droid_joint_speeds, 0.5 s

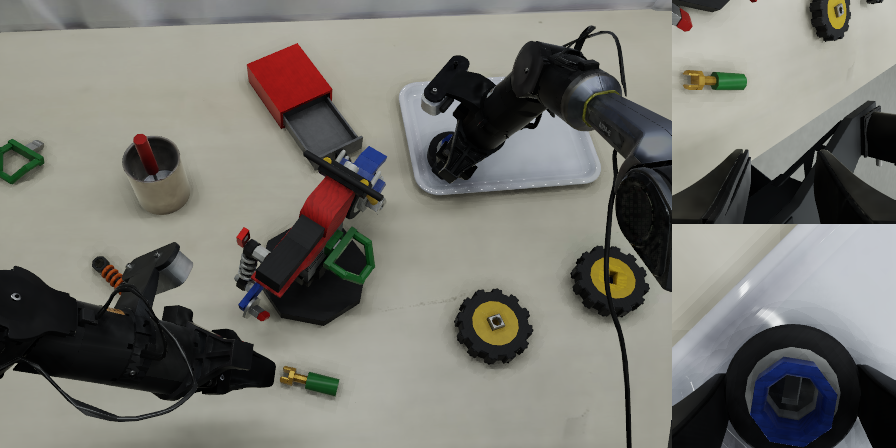R joints 9 132 -97 18 48 -56, 485 -189 23, 20 24 -95, 80 -60 2, 65. L joints -21 72 -30 -61 50 26, 151 75 158, 0 -72 -70, -17 -69 71, 37. Camera -6 20 737, 47 -5 -88, -4 -100 4

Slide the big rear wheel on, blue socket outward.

[-0.01, 0.01, -0.02, 0.01, 0.02, -0.03, 0.14, 0.00, 0.00, 0.00, 0.00, 0.00, 0.00, 0.62]
